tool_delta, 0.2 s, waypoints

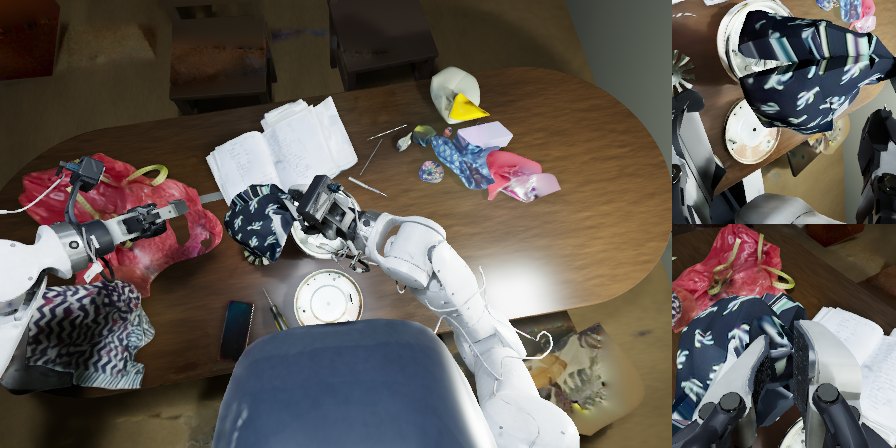R -85 632 234, -88 18 45, 46 1 89, 12. L -291 616 202, 60 59 54, 71 -71 -2, 83. Camera 1030, 0 96 28, 100 0 0

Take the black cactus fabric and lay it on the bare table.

R507503495499501500488 L502502481500500501504
